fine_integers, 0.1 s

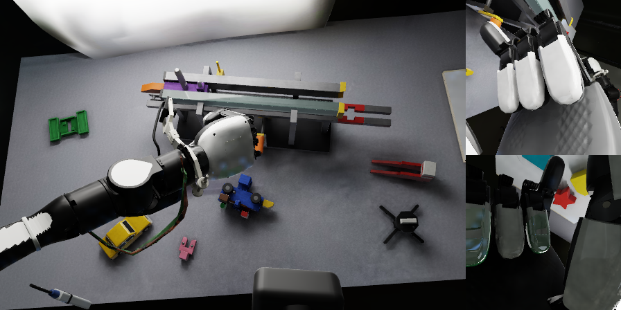R 392 -493 139, -17 30 -94, -88 38 29, 30, tips 48 101 69, 50 47 74, 23 76 8, 36 74 -7, 49 74 -22. L 371 141 164, 14 8 -99, 36 -93 -2, 30, tips 27 -108 64, 26 -51 67, 13 -81 2, 28 -79 -10, 44 -78 -23. Camera 142 22 852, 28 12 -95, 7 -99 -11
39188,-49275,13887,-16470,26030,5506,2972,4805,10068,6908,5022,4660,7403,2320,7568,827,3571,7439,-718,4888,7449,-2219,37116,14134,16404,-30315,-5562,-2311,3045,2652,-10754,6419,2624,-5144,6660,1278,-8067,250,2834,-7934,-1025,4408,-7801,-2298

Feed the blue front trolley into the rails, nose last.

39176,-49263,13882,-16465,26035,5509,3513,4810,9980,6889,5019,4714,7385,2325,7569,831,3570,7439,-718,4888,7449,-2220,35881,13028,14393,-30721,-2885,-1816,3626,2656,-10702,6409,2623,-5192,6646,1280,-8068,252,2840,-7934,-1016,4408,-7801,-2299
